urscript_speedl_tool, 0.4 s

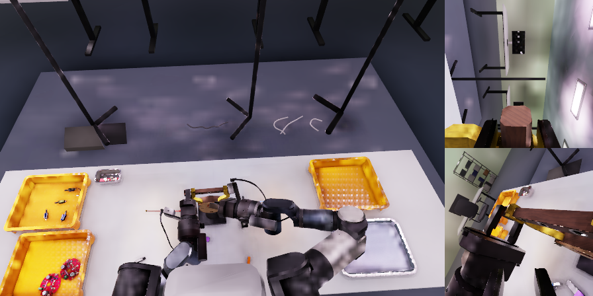R -43 1015 424, -88 35 32, 47 75 46, 27. L -151 1028 482, -8 0 100, 1 -100 0, 34. Camera 1317, -1 82 57, 100 1 0

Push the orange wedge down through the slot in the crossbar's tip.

speedl(in_tool([-0.027, 0.032, -0.006, 0.16, -0.10, -0.43]), a=5) # right
rq_move(108) # right
speedl(in_tool([-0.002, 0.002, -0.052, 0.00, 0.01, 0.00]), a=5) # left
rq_move(62) # left
